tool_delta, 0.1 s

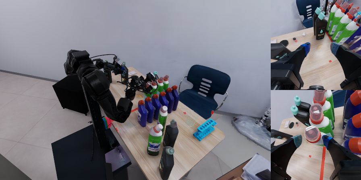R 90 557 791, 43 55 72, 62 41 -68, 51. L -87 521 941, 89 42 19, 21 -1 -98, 51. Camera 784, 0 60 80, 100 0 0

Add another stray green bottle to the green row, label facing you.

R508499498501504500501 L500500500500500500501
